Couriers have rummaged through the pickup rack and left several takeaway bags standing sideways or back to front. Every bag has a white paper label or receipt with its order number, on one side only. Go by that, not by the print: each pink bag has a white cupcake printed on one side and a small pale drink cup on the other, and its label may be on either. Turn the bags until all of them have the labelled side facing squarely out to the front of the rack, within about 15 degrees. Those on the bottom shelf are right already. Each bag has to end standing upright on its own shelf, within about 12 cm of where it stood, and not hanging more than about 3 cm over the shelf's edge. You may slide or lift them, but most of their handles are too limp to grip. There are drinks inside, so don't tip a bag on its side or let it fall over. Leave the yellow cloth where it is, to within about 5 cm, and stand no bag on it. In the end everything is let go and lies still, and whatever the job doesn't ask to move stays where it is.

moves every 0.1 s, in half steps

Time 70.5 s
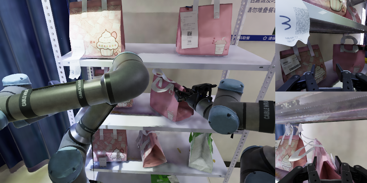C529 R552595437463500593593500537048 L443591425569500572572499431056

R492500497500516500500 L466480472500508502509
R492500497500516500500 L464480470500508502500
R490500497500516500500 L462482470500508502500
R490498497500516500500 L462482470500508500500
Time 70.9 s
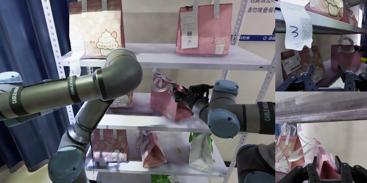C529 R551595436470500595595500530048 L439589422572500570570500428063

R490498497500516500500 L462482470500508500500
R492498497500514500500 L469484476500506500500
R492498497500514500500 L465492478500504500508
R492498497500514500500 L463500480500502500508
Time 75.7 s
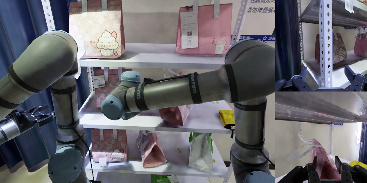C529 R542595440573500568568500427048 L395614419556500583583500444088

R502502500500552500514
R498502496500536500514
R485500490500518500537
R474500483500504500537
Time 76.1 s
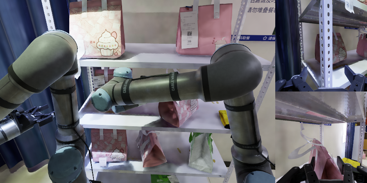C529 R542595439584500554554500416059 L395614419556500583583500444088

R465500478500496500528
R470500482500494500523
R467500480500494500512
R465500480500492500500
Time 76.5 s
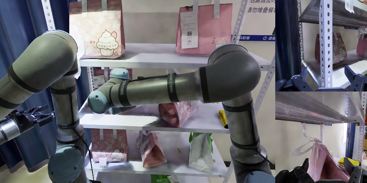C529 R539595437583500556556500417084 L395614419556500583583500444088

R463500476500492500500
R459498475500490500500
R456498473500490500500
R456498473500488500500
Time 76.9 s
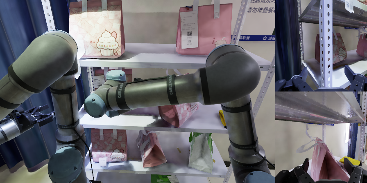C529 R534595434581500559559500419084 L395614419556500583583500444088

R465498478500490500500
R475504473500486500492
R484510470500484500492
R492514465500480500492
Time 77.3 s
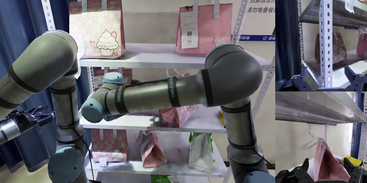C529 R530595431578500563563500422082 L395614419556500583583500444088

R496512470500482500490
R504514469500480500483
R513516470500480500486
R518518470500478500486
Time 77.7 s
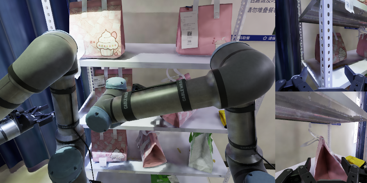C529 R530597428573500568568500427075 L395614419556500583583500444088

R522520469500478500487
R524522467500478500500
R521518473500482500500
R521518473500480500485
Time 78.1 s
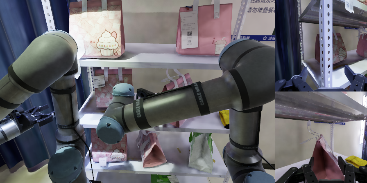C529 R533600424566500575575500434062 L395614419556500583583500444088

R523520473500480500485
R525520473500478500485
R527522471500478500490
R526524469500476500495
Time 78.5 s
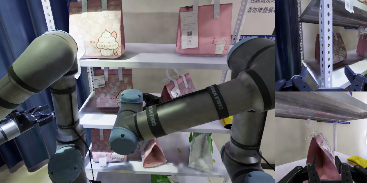C529 R536602421559500581581500441048 L395614419556500583583500444088

R521520475500480500500
R523520475500480502485
R523520477500480502485
R527522477500478502485
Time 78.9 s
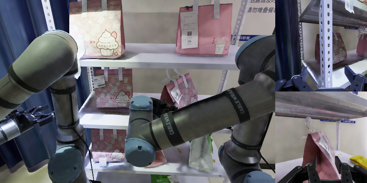C529 R539605418552500585585500448043 L395614419556500583583500444088

R529524476500478500490
R529526476500476500494
R524520479500482500500
R526522483500480500485
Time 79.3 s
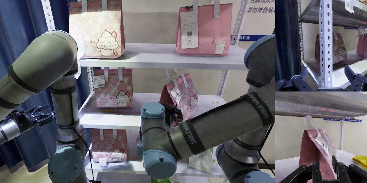C529 R542607415545500589589500455032 L395614419556500583583500444088

R528522485500480500485
R531524486500480500485
R531526486500480500490
R531524486500480500495
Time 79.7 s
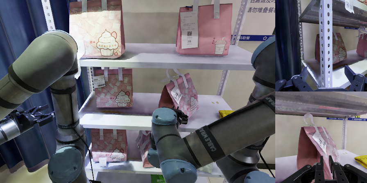C529 R546610413537500593593500463017 L395614419556500583583500444088

R529524488500482500500
R527522491500482500483
R523520493500484500483
R522518495500486500483
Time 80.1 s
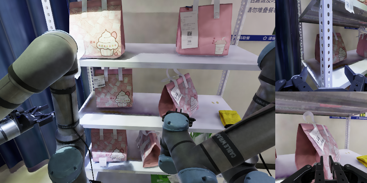C529 R549613412530500596596500470012 L395614419556500583583500444088

R520516496500488500490
R518514498500488500493
R516514498500490500500
R516512498500490500500
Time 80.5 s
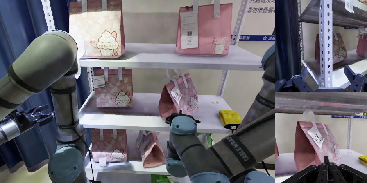C529 R551615412525500597597500475000 L395614419556500583583500444088

R514512498500492500500
R512510499500492500500
R512510499500494500500
R510508497
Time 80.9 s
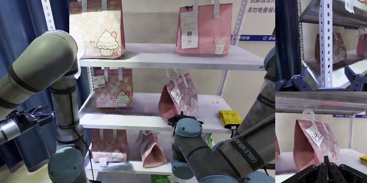C529 R553616412522500598598500478000 L395614419556500583583500444088

R508508497500494500500
R508506497
R508506499
R508504499500496500500
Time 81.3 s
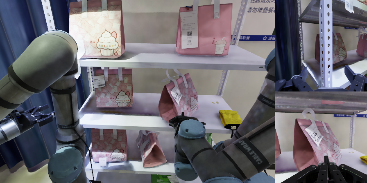C529 R554617411520500598598500480000 L395614419556500583583500444088

R506504499
R506504499500496500500
R506504499
R506506499500496500500
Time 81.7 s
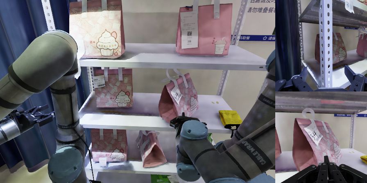C529 R555617411519500598598500481000 L395614419556500583583500444088

R506506499
R506506499500496500500
R506506499
R506504499500496500500
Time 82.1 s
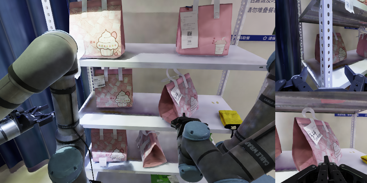C529 R556618411517500598598500483000 L395614419556500583583500444088

R504502500
hold
hold
hold
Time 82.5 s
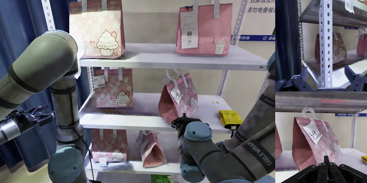C529 R556618411516500599599500484000 L395614419556500583583500444088

hold
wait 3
R509506505
R517512510
R526518515
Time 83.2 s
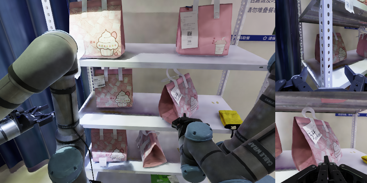C529 R557619412516500599599500484000 L395614419556500583583500444088

R532522518
R530518517
R521514526
R512510533
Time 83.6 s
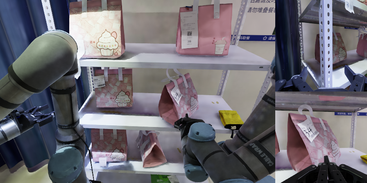C529 R560621414516500599599500484000 L395614419556500583583500444088

R505508540
R501506544
R498504536
R492502537
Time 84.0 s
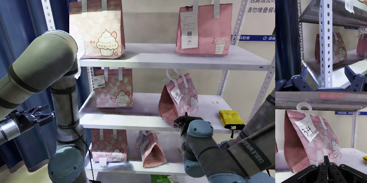C529 R560622419516500599599500484000 L395614419556500583583500444088

R486500538
R482500538
R484500532
R477500527
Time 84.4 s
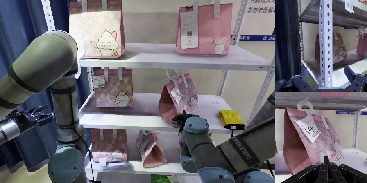C529 R559622422516500599599500484000 L395614419556500583583500444088

R471500524
R462500521
R458500519
R464500516
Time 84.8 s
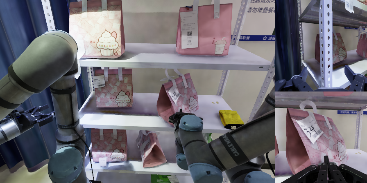C529 R555622425516500599599500484000 L395614419556500583583500444088

R464500516
R464500518
R460500521
R458500523
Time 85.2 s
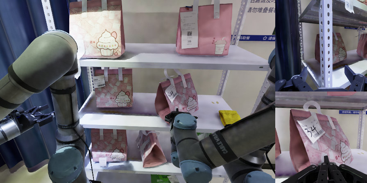C529 R550622427516500599599500484000 L395614419556500583583500444088

R466500518
R466500520
R466500522
R465500526
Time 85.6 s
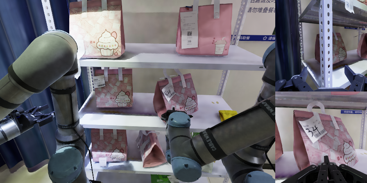C529 R546622430516500599599500484000 L395614419556500583583500444088

R461500529
R469500524
R469500526
R469500528
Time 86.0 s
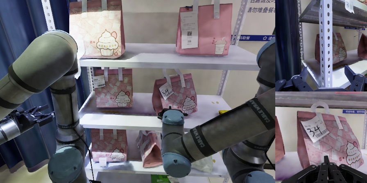C529 R542622433516500599599500484000 L395614419556500583583500444088

R470500532
R468500534
R473500527
R475500529
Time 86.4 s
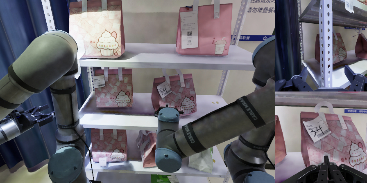C529 R539622436516500599599500484000 L395614419556500583583500444088

R477500527
R477498529
R477498527
R479498527
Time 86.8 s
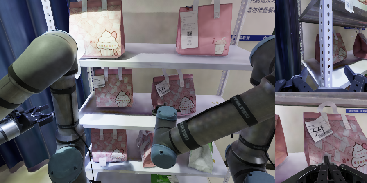C529 R536622440516500599599500484000 L395614419556500583583500444088

R481500524
R484500520
R486500520
R488500518
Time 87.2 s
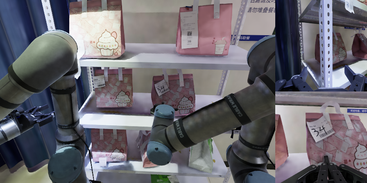C529 R534622442516500599599500484000 L395614419556500583583500444088

R488500518
R490500515
R490500515
R492500513
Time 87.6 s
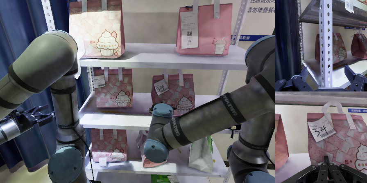C529 R533622444516500599599500484000 L395614419556500583583500444088

R492500513
R493500511
R493500511
R495500509
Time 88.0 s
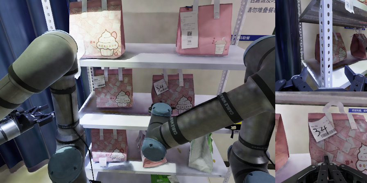C529 R532622445516500599599500484000 L395614419556500583583500444088

R495500509
R495500509
R495500509
R495500509
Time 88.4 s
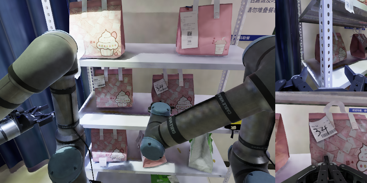C529 R531622446516500599599500484000 L395614419556500583583500444088

R495500509
R495500509
R495500507
R495500507
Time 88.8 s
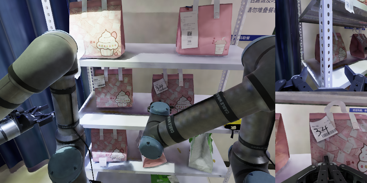C529 R531622447516500599599500484000 L395614419556500583583500444088

R495500507
R497500506
R498500504
hold
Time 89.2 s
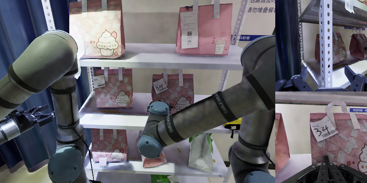C529 R530622447516500599599500484000 L395614419556500583583500444088

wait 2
R499500490
R497500478
R496500466
R495500460
R495500456
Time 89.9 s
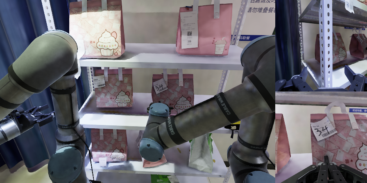C529 R530622444516500599599500484000 L395614419556500583583500444088

R496502454
R496504452
R496506450
R496506450
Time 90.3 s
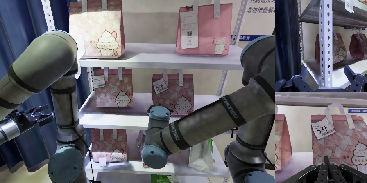C529 R529623439516500599599500484000 L395614419556500583583500444088

R496506450
R497506458
R497512462500498500515
R498520466500496500515
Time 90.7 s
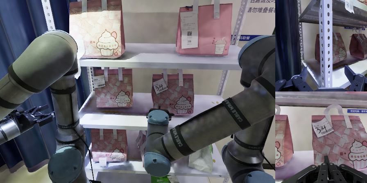C529 R529623434516500599599500484000 L395614419556500583583500444088

R498528468500494500515
R496532468500494500515
R496534466500494500505
R496536466
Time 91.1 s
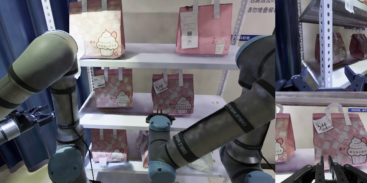C529 R528627430514500599599500486015 L395614419556500583583500444088

R496538466500496500500
R498538466500496500500
R499532472
R499532474500496500514
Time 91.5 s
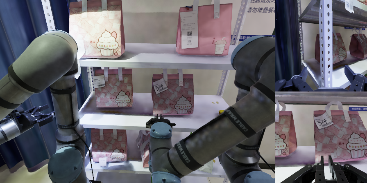C529 R528631426512500599599500488015 L395614419556500583583500444088

R497534474500494500514
R497538474500494500514
R497540472500494500514
R497542472500494500505
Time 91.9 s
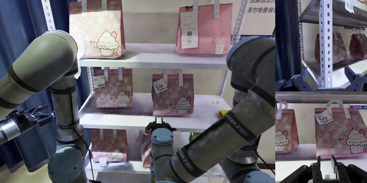C529 R527635423509500600600500491030 L395614419556500583583500444088

R497542472
R497542472500494500500
R499542472500494500500
R499536476
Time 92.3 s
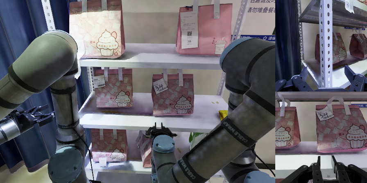C529 R527640419507500600600500493030 L395614419556500583583500444088

R500538482500494500516
R499540488500494500516
R499544492500492500516
R497546492500492500516
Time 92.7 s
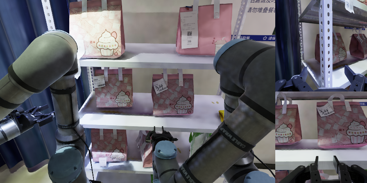C529 R527645418505500600600500495043 L395614419556500583583500444088

R497548494500492500506
R497548494500492500500
R497550494500492500500
R499550494500492500500
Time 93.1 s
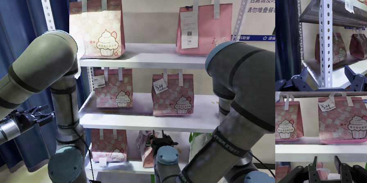C529 R526651417501500600600500499045 L395614419556500583583500444088

R499542494500494500500
R500542498500492500515
R500542502500492500515
R501544506500492500515
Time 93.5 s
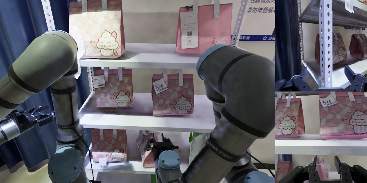C529 R526656417498500600600500502050 L395614419556500583583500444088

R501546508500492500515
R501548510500492500505
R501548510500492500500
R501550510500492500500
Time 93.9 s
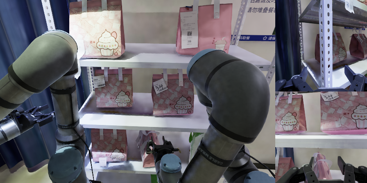C529 R526662418495500600600500505060 L395614419556500583583500444088

R503550510500492500500
R503542508500494500500
R503542508500494500514
R503542506500494500514
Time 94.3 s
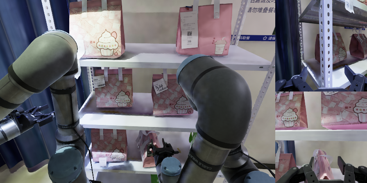C529 R526667419492500600600500508060 L395614419556500583583500444088

R505544505500492500514
R505546505500492500514
R505548505500492500505
R505548505500492500500
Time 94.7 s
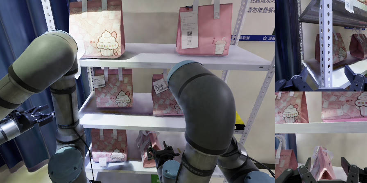C529 R526672419489500599599501511074 L395614419556500583583500444088

R505550505500492500500
R505548505500492500500
R505542505500494500500
R506538499500494498514
